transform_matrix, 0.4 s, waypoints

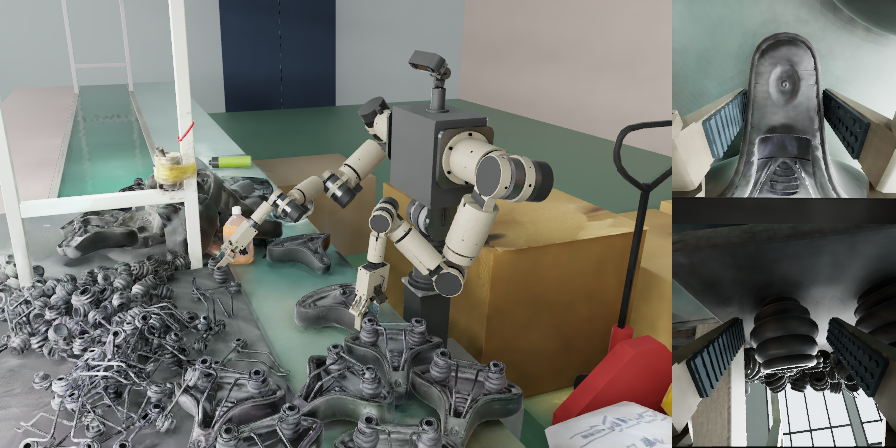R 676 -241 40, 72 7 -69, 3 99 13, 66. L 350 290 43, 5 -13 -99, 92 40 -1, 58. Camera 948 1674 884, -32 -88 -34, -94 34 0
right matrix: -0.696 0.025 0.718 0.676 0.107 0.992 0.069 -0.241 -0.710 0.125 -0.693 0.040; gripper: 0.066
left matrix: -0.399 0.915 0.052 0.350 0.906 0.402 -0.131 0.290 -0.141 -0.005 -0.990 0.043; gripper: 0.058

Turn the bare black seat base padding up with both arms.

right matrix: -0.696 0.025 0.717 0.672 0.106 0.992 0.069 -0.241 -0.710 0.124 -0.693 0.051; gripper: 0.067
left matrix: -0.399 0.916 0.051 0.350 0.906 0.402 -0.130 0.289 -0.140 -0.005 -0.990 0.045; gripper: 0.016
